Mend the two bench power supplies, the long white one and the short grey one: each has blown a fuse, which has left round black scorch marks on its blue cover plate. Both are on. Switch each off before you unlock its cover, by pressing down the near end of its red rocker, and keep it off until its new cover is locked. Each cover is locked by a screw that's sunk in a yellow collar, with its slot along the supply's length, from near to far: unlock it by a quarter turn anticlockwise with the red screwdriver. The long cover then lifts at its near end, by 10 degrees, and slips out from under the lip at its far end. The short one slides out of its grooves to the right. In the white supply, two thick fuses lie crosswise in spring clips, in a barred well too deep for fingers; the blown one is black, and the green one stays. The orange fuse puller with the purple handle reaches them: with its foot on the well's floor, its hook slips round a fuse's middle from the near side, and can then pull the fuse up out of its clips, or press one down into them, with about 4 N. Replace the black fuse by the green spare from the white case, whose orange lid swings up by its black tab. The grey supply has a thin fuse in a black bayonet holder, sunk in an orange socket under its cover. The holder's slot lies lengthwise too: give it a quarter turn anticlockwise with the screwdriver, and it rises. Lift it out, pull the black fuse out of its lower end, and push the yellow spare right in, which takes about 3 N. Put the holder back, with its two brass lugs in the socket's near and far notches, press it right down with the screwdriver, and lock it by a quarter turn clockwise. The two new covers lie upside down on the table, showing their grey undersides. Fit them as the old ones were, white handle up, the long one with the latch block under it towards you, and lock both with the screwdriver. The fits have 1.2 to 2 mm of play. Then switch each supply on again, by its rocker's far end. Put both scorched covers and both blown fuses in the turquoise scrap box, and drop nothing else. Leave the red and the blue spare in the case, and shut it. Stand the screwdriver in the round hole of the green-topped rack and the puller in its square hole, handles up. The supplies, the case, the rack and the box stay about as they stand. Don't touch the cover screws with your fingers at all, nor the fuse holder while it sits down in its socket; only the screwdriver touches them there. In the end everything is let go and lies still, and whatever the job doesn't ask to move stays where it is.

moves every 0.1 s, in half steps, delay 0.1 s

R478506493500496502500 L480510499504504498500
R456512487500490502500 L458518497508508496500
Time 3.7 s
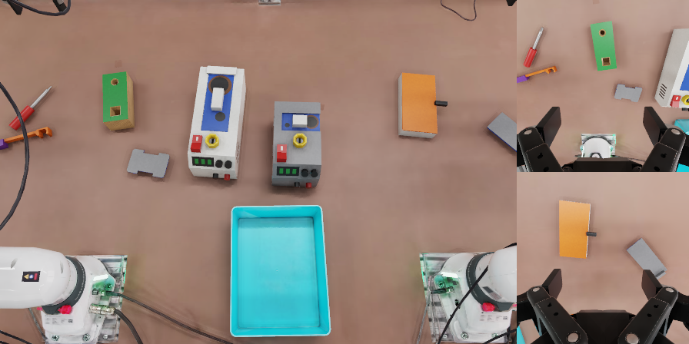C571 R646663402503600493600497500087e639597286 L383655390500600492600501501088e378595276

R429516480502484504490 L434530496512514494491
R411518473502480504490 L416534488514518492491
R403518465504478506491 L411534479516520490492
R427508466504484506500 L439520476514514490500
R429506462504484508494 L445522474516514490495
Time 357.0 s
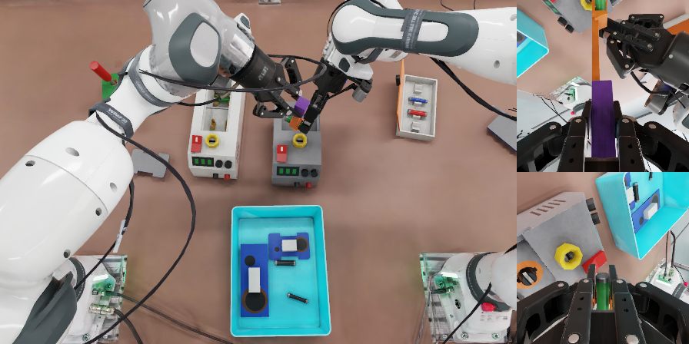C571 R526712351464575444471434431016e621609307 L521672344568572483548473583024e420605251

hold
hold
hold
hold
R498500500500500502523
R498500500500500502523
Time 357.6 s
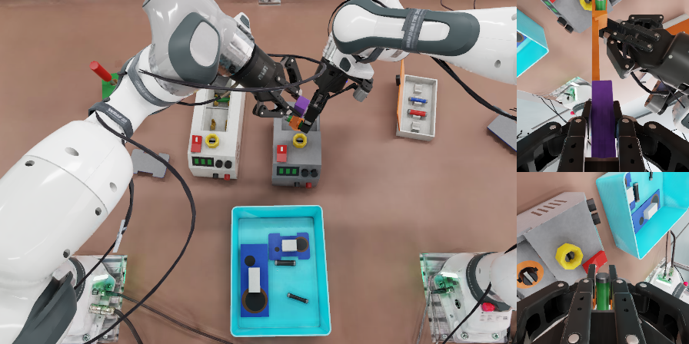C571 R526712351464575445471434430016e621609307 L521672345568571483548473583024e420605251

R498500500500500502523
R500502500500500500514
hold
hold
hold
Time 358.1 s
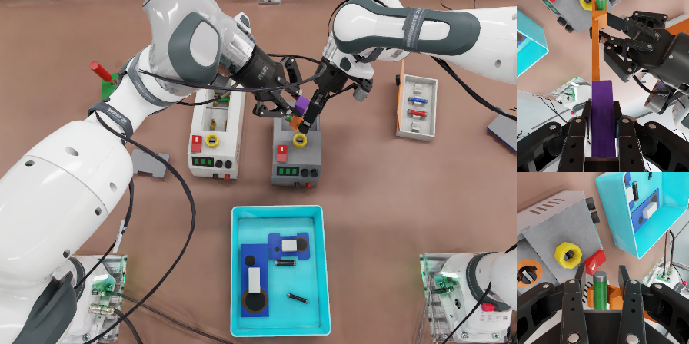C571 R526712351463575445471434431039e621609306 L521672345568572484548473583024e420605251

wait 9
R506496502
R512494502
R524488503
R536482503
R548472501
R556464498
R566450502
R574438508
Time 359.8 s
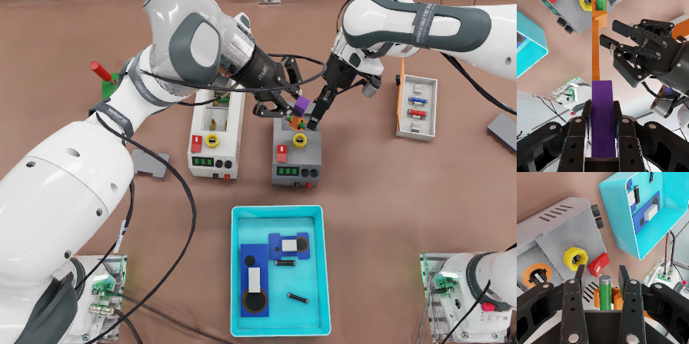C571 R533709353463575445471434430039e624607304 L521672345568572484548473583024e420605251

R570438512
R577434520502492500500 L488480506498498500490
R585432528502484502500 L478458511498496500490
R571448526504474504500 L468434515496492500490
R557466528506468502500 L462418511492492500490
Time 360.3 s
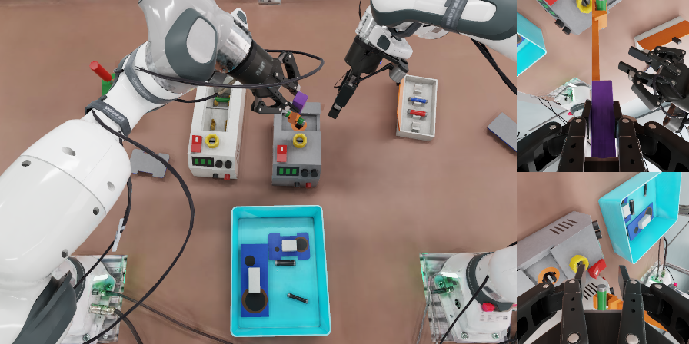C571 R545698357463574444476434429039e627604300 L518668348568572487546472584024e419605250

R543484527508464502500 L460412507490492500490
R527494521506472500500 L468434501490496500490
R521502523504470500500 L466438501490496500490
R519508525504468500500 L464438503488496500490
R517512529504464500500 L458428507486494500490
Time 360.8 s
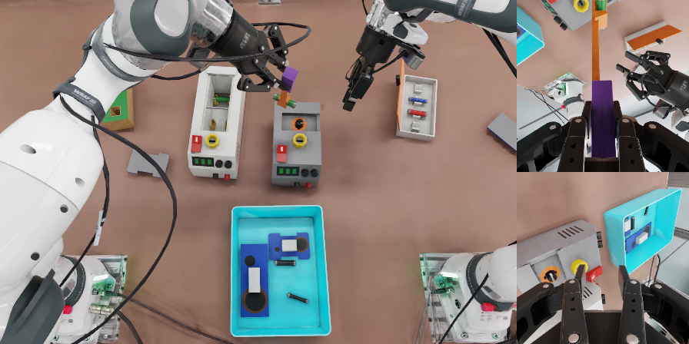C571 R551696359470577443490438422039e628604301 L512654351569571489541473587024e416603249

R511510526502470500500 L464442505488496500490
R509512526502468500500 L458442509486494498490
R509512526504466500500 L452444513486492498490
R511512526504464500500 L443438516484490498490
R509508524502470498500 L454452511486494498490
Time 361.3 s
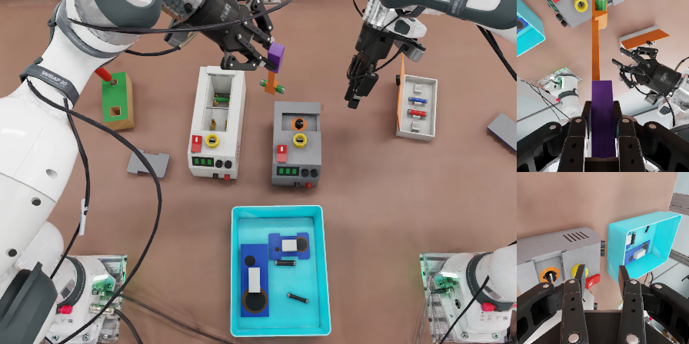C571 R553697361476578442504441419039e628606305 L505642355570571491536476590024e414602249

R509510526504470498500 L443466516484492496490
R513510528504466500500 L435482524482490495490
R515512528506462500500 L421488532480486495490
R511510524502470498500 L435498522480490495490
R509510526502470498500 L435524524480492495490e461480525
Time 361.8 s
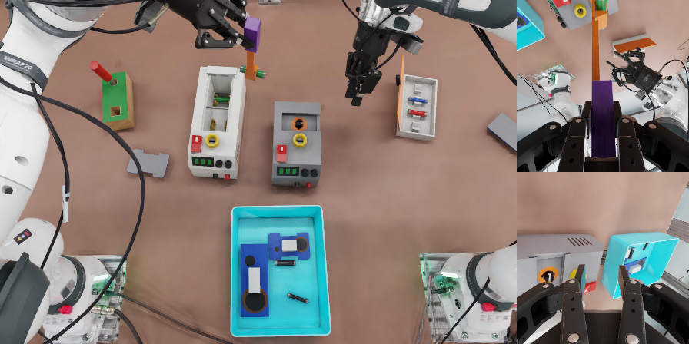C571 R554698363484580441521445419039e627609308 L495634360571570495527479594024e412601250

R511512526502468500500 L437550524480492493490e463482525
R513512528504464500500 L431568528478490493490
R511512526502472498500 L445560522482492493490
R511512526502470498500 L451570523484492494490
R513512528502468498500 L455580523488494494490
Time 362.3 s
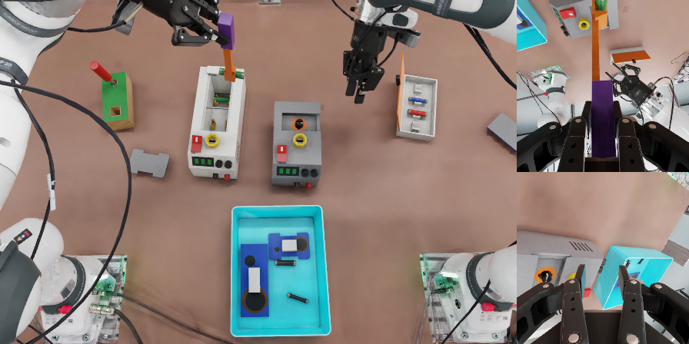C571 R556699366492581442536448423039e625611311 L483640365572569496518487597024e410600251

R515512528502464500500 L453592525488494494490
R511510526500472498500 L461580519490496492490
R511512526500470498500 L463582519490498492490
R513512528500468498500 L467586519490498490490
R515514530500464498500 L465594521488496490490
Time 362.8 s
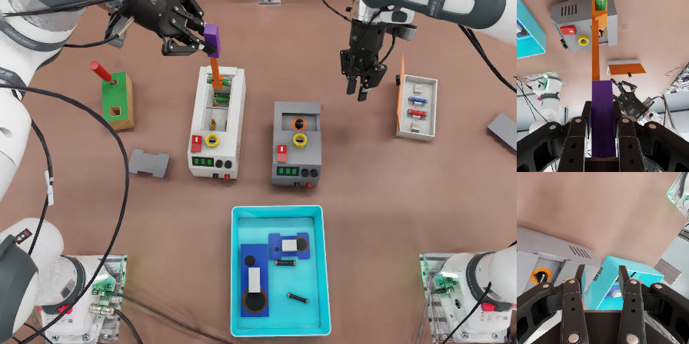C571 R558700368499582443551451429039e624614314 L474653369572570498512490599024e409599252

R511512528500472498500 L475582517490498490490
R511514528500470498500 L480584515490498488490e457482545
R515514530500466498500 L482588513490498488490e453482549
R517514531500462498500 L482592511490498488490
R517514533498456500500 L488604506490500488490
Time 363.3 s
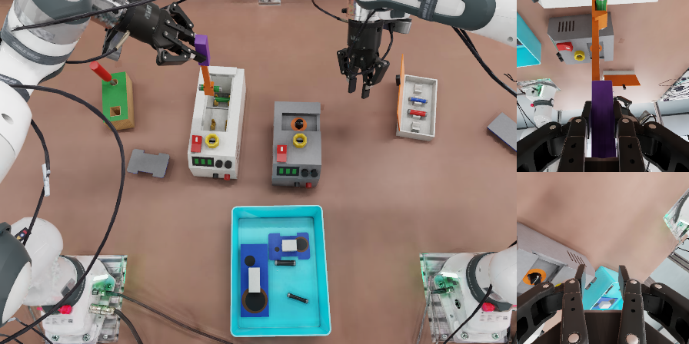C571 R560702371507583444565454440039e622617317 L468666374572569500507493600024e406598256

R517516537496452500500 L494608502490502490490
R519518539494448502500 L502606498492504490490
R519520541494446502500 L508600494492504490490
R519522543492446502500 L512584490494506490490
R519520543492446500500 L512570488494506490490
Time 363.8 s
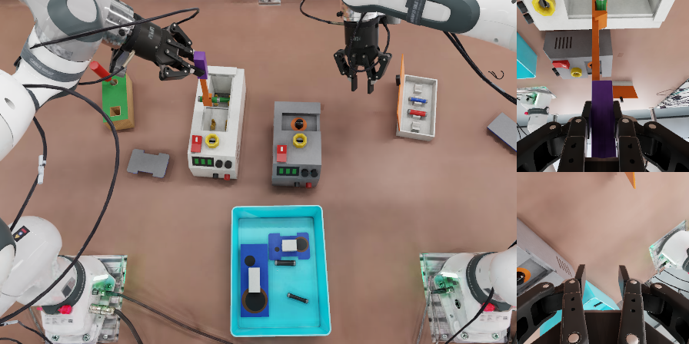C571 R564704374519582447581456462039e620621320 L465681376572569501505494600024e402597262

R519520541490446500500e451562533 L514546486494508490490
R517518541488446498500 L512530484494508490490e451492539
R519518541488446498500 L512520484496508492490
R521518543488446496500 L512518484496508494490
R521520543486448496500 L513518482496508494490
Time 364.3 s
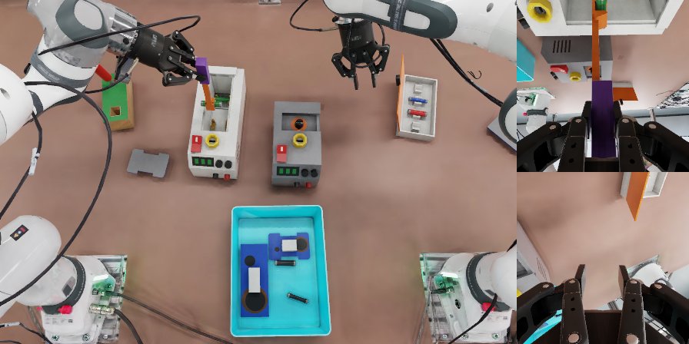C571 R567706379535580452591459498039e615628324 L465686376574568500504495600024e397596267

R523520541484448496500 L513518482496508494490
R521520541482448495500 L512516484496506494490
R521518541482450495500 L510512488496504494490
R519518539480450493500 L506508492
R519516539480452493500 L502502496
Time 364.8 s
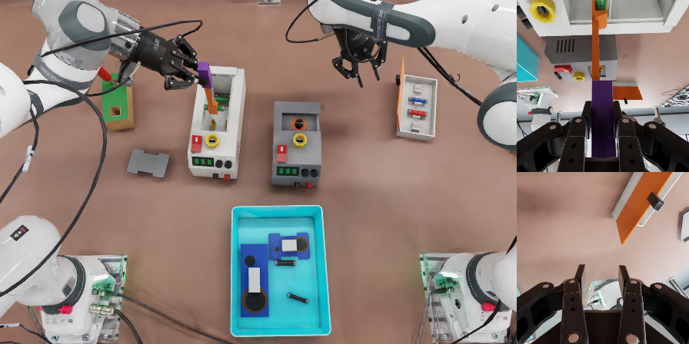C571 R571709384548576457587464533039e610634326 L467689374575566497507496600024e395595269

R519516539478452493500
R519516537478452493500
R519516537476454491500
R519516535476454489500
R519516535474454489500
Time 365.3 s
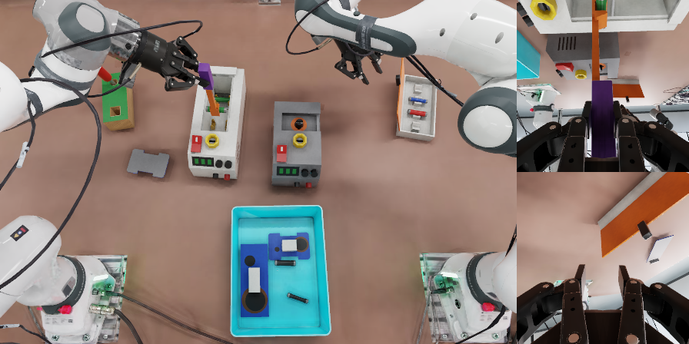C571 R575711389560571463572472564039e605641328 L467689374576565496508497600024e393595270

R519516535474456487500
R519514533472456487500
R519512533472456487500
R519512533474456487500
R519510531474456487500
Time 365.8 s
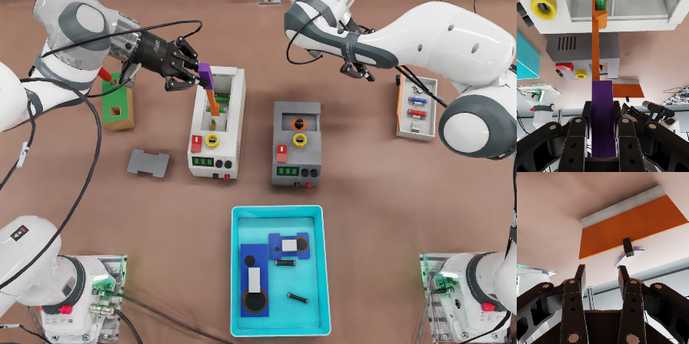C571 R578715395571564471549485586039e600647328 L467689374576565496508497600024e393595270

R525512529474456487500
R529514529474456485500
R537522523480462485500
R542526517488470488500
R546524511492478490500
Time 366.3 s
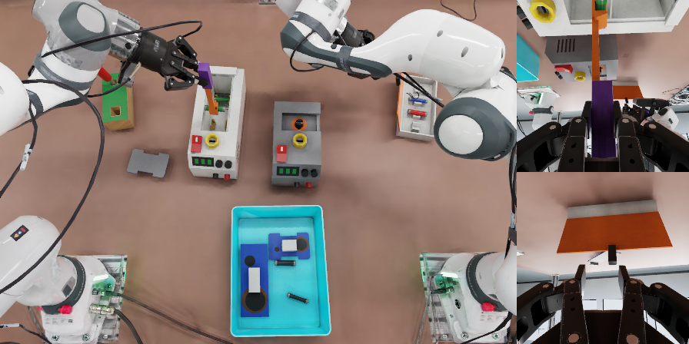C571 R582719398578558479526500596039e600648328 L466689374575566497507496600024e394595269

R548514509496484490500
R544500509498486490500
R536494507502488490500
R530494507502490492500
R528496505504492492500
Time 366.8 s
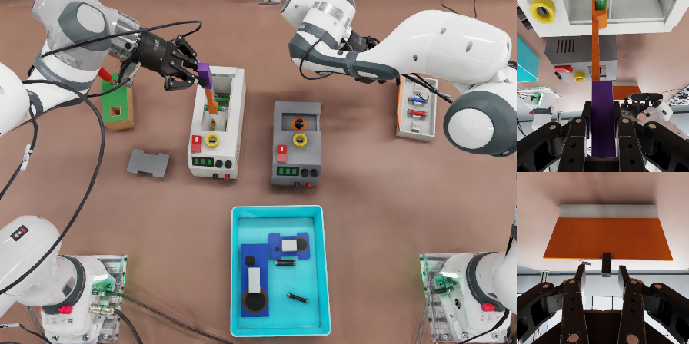C571 R587723398580557480522503597039e603646329 L466689374575566497507496600024e395595269

R528498505504492492500
R528498505504494492500
R524496505504494492500
R518494505506496492500
R512492506506496492500
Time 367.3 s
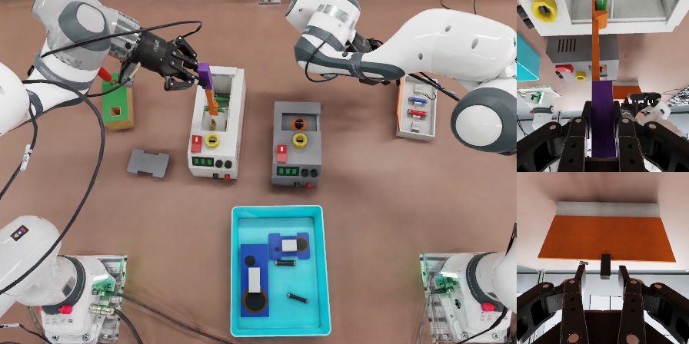C571 R590724398580557481521504598039e605643329 L466689374575566497507496600024e395595269

R510490506506496492500
R510490506506496492500
R510490506506496492500
R508492504506496494500
R504494502504498496500
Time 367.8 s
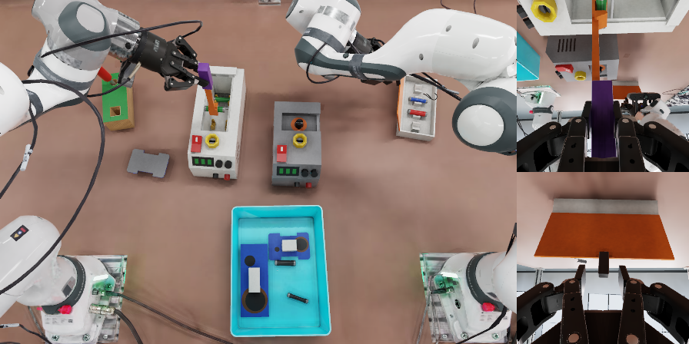C571 R591723398582555483519502598039e606642329 L467688374575566497507496600024e395595269

hold
hold
hold
hold
hold
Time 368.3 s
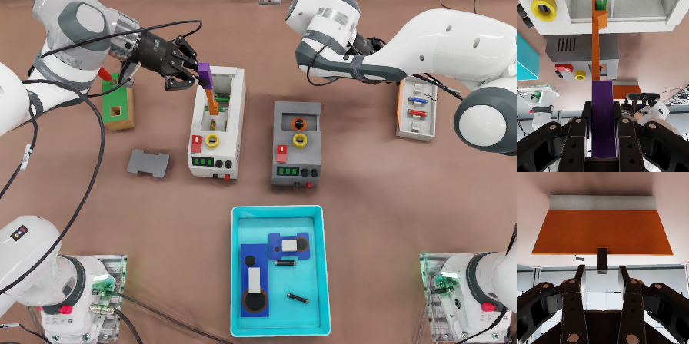C571 R591722398582554484519501598039e606642329 L467688374575566497507496600024e395595269

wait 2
L502502500
L504504500498502500490
L504506500
L504508500
L504510502
L504514506
L502516508
L500518508
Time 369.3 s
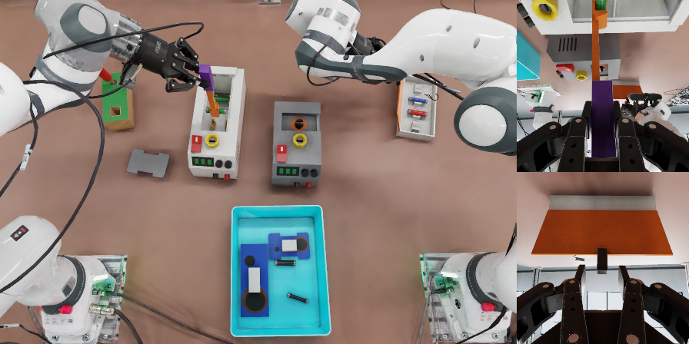C571 R591722399582554484519501598039e606642329 L468690373576565497507497600024e394595270

L498518508
L496520508
L496520508
L498520508
L498522508
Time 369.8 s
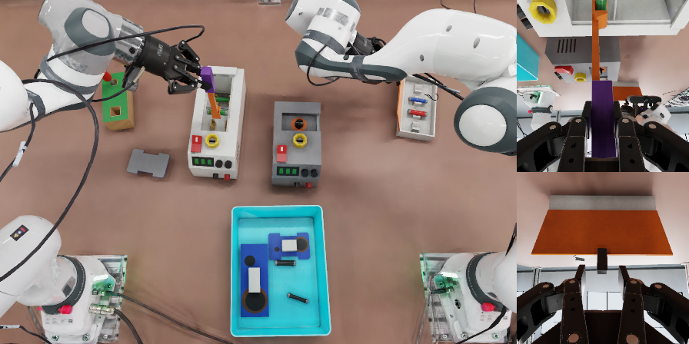C571 R591722399582554484519501598039e606642329 L468692374576565497506498600024e390595273

L498522508
L500528510
L500532510
L504536510
L508536508
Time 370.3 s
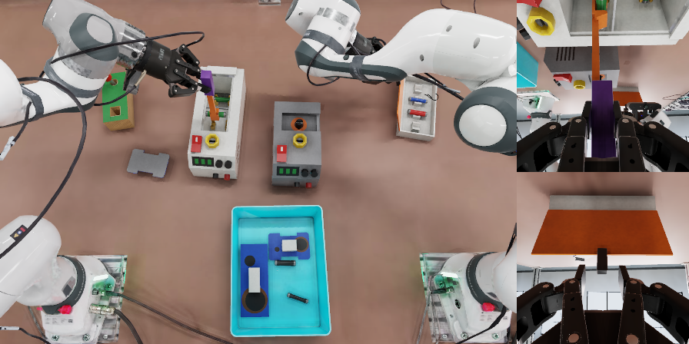C571 R591722399582554484519501598039e606642329 L467697374575567497506497600024e384595277

L510538508
L510536508
L508528508
L506524506
L504522506
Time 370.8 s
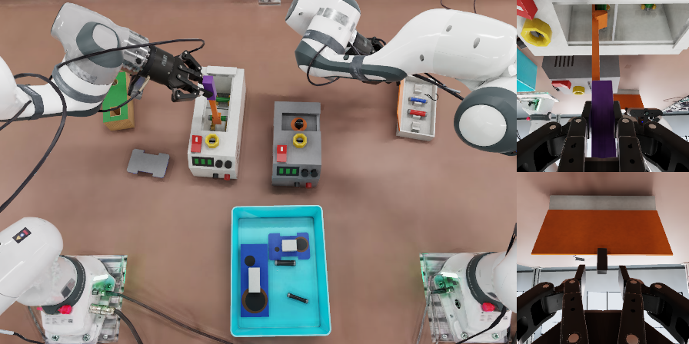C571 R591722399582554484519501598039e606642329 L467703375576565496507499600024e375597286

L502520506
L502522504
L502522502506504502490
L502520502506504502490
L500518500506504500490
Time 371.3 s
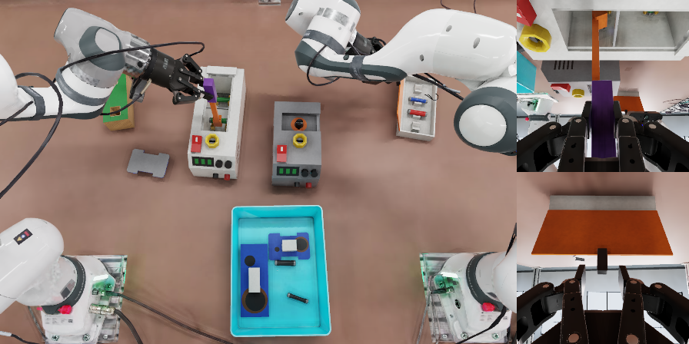C571 R591723398582554484519501598039e606642329 L467707375576565496506499600024e373599288

L500516502506506500490
L502512504506506500490
L502508506506504500490e490506514
L504506506506504500490e492506512
L504504506506506500490
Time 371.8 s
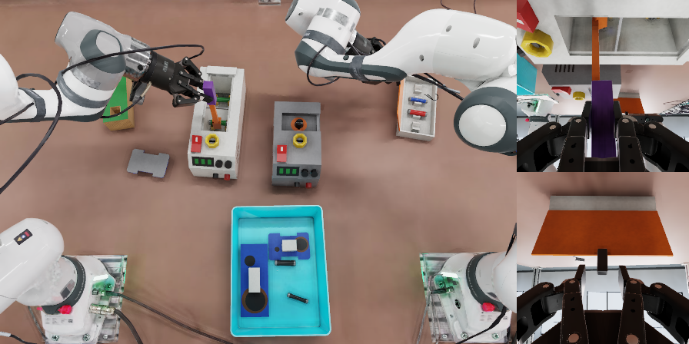C571 R591723399582554484519501598039e606642329 L466708374576565496506500600024e372599289

L506502504506506500490
L504500506506504500490
L504500506
L504498504
L504496502
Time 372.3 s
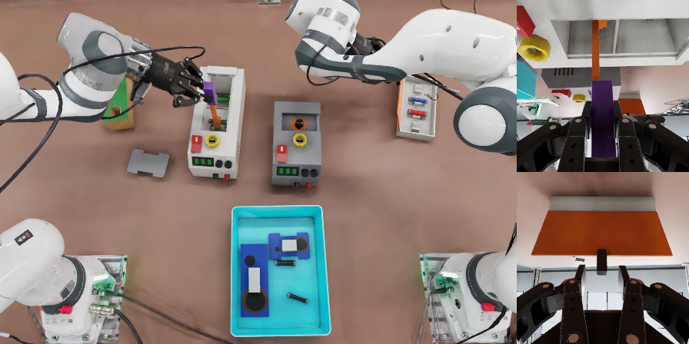C571 R591723399582555484519501598039e606642329 L467709375575566496507497600024e372599290

L504494502
L502496500
hold
hold
hold
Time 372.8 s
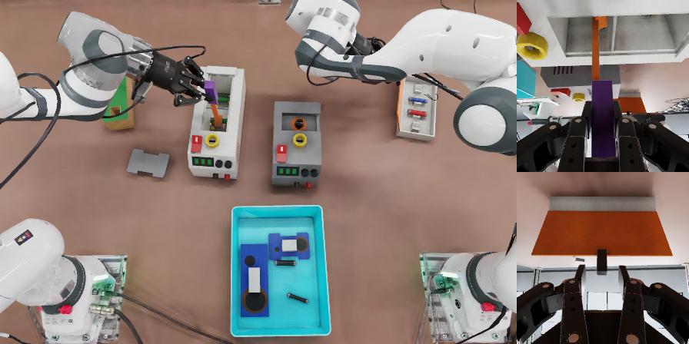C571 R591723399582555484519501598039e606642329 L467708375576565496508496600024e371600291

hold
hold
hold
hold
hold
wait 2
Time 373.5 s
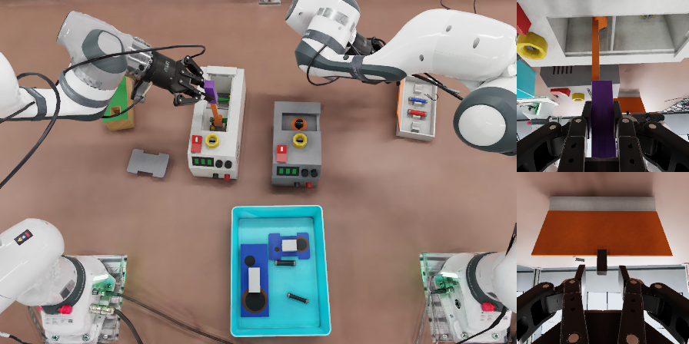C571 R591723399582555484519501598039e606642329 L467708375576565496508496600024e371600291

L500504498
L500504498
L500508500
L500510502
L502512504
L502514504
L504516504
L506518504
L506518504
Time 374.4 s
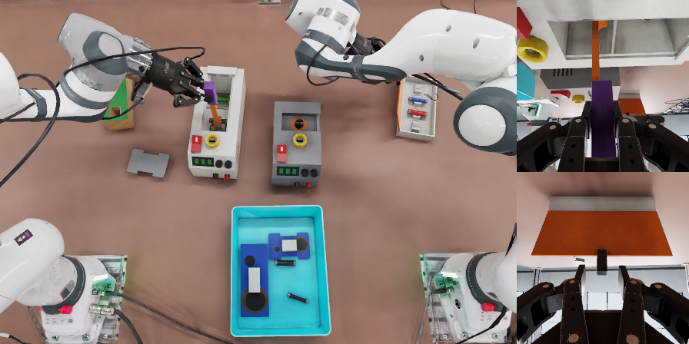C571 R591723399582555484519501598039e606642329 L467710375575566497507496600024e371600291

L506520504
L504522506
L504524506
L504526506
L504526504
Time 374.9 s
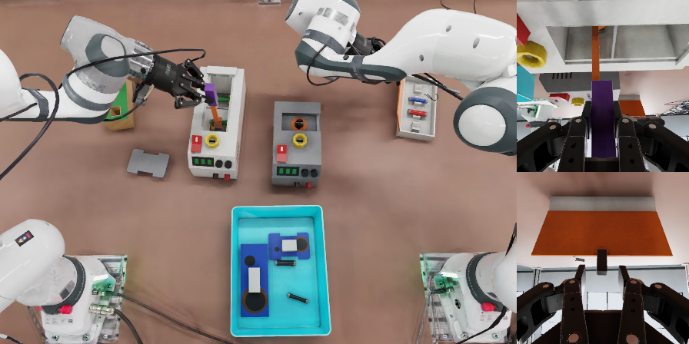C571 R591723399582555484519501598039e606642329 L467712375575566497507497600024e369601294

L504528504
L504528504
L504530504
L504530504
L504528504
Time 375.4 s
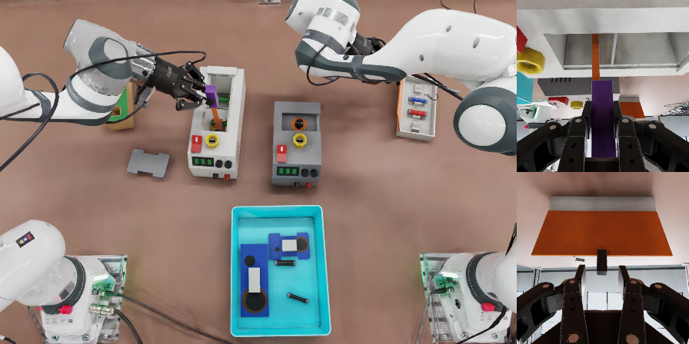C571 R591723399582555484519501598039e606642329 L467715376576565497507497600024e368603296

L504526504
L502522504
L502522502
L502522502
L502522502
L502522502
L502522502
L502522502
L502522502
L500516500
L500510498
L498504494
L498498492
L498498490
L496500488
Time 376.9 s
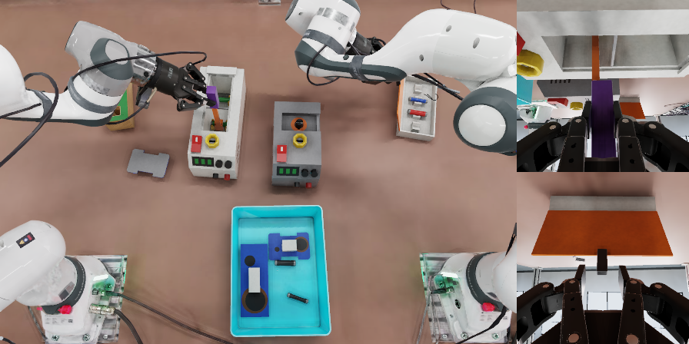C571 R591723399582555484519501598039e606642329 L468716376576565496507497600024e367603297

L494500486
L493502482
L493502482
L493500480
L493500480
